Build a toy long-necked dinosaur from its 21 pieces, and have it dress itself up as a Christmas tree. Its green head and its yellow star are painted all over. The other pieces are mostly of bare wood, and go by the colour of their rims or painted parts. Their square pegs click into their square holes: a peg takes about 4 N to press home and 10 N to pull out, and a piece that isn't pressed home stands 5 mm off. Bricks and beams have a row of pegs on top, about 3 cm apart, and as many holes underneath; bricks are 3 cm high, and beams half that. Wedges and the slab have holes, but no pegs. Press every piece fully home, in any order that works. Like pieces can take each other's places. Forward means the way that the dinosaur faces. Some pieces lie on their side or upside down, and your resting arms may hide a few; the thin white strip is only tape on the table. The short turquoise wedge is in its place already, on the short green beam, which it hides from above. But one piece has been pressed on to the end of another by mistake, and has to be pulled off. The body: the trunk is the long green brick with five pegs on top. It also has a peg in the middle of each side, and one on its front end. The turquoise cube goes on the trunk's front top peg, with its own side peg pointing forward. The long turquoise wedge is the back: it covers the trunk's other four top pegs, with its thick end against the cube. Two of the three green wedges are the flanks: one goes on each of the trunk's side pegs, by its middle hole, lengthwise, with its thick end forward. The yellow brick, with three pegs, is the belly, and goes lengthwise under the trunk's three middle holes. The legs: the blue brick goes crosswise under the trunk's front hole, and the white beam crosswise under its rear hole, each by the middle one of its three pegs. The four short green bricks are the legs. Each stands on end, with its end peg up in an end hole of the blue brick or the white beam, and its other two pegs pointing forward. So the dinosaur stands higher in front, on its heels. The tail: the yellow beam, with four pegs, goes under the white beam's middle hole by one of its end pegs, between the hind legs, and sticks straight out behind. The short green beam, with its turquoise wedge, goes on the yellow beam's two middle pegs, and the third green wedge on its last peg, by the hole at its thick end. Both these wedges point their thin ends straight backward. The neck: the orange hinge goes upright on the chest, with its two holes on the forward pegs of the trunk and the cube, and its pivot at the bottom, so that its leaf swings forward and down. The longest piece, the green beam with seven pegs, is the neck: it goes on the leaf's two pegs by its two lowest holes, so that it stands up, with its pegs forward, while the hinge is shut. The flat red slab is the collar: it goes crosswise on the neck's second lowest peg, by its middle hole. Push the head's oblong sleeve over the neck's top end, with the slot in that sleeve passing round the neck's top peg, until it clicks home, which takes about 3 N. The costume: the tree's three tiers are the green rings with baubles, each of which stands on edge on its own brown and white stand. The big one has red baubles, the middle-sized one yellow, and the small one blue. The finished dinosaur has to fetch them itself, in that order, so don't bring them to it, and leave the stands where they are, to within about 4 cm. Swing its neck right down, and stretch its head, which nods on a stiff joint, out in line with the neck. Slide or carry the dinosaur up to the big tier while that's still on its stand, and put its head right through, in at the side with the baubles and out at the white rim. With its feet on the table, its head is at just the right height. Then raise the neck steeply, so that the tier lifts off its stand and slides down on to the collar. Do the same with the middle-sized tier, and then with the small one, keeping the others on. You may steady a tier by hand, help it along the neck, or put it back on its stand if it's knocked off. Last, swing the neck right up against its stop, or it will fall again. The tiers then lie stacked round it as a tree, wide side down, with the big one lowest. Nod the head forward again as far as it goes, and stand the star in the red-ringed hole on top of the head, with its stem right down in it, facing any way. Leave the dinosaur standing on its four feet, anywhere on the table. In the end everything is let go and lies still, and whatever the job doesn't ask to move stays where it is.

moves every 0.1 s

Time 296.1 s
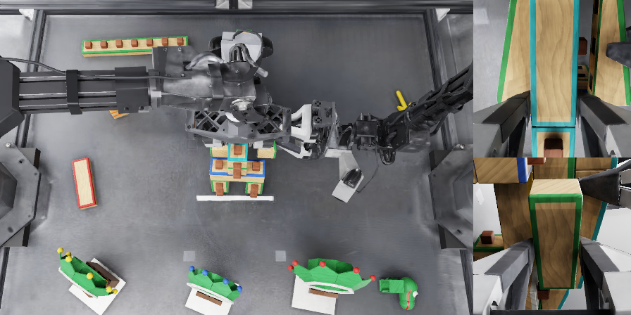C573 R510674315400502507499401510031 L500667308500600502600500495031

R498500497
R498500497
R498499496
R498499496
R499499497
hold
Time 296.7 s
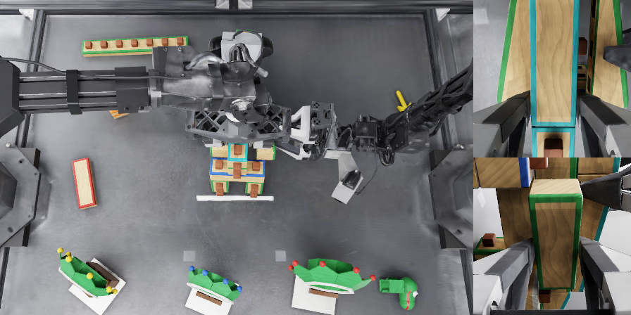C573 R510674314400502506499401510031 L500667308500600502600500495031

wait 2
R500499500
R499500499
R499500499
R498500499
R498500500
R497500500
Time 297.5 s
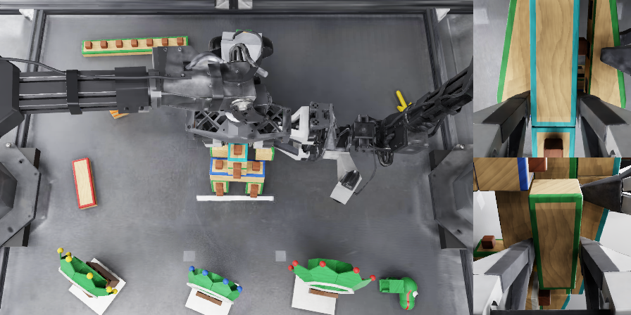C573 R509674314400502506499401510031 L500667308500600502600500495031

R498500500
R497500500
R497501500
R497500500
